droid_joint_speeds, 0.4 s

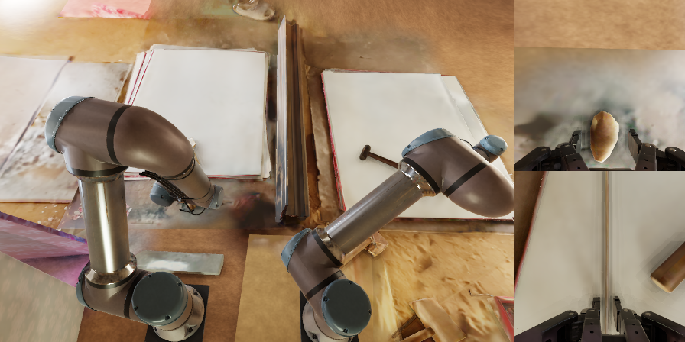R joints 34 -31 68 -127 -90 18, 543 -793 21, 0 0 -100, 96 29 0, 18. L joints 79 -60 134 -164 -90 -13, 434 275 31, 0 0 -100, -5 100 0, 60. Camera -138 -9 1108, 56 2 -83, 5 -100 1

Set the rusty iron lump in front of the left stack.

[0.00, 0.00, 0.00, 0.00, 0.00, 0.00, 0.79, 0.00, 0.00, 0.00, 0.00, 0.00, 0.00, 0.32]
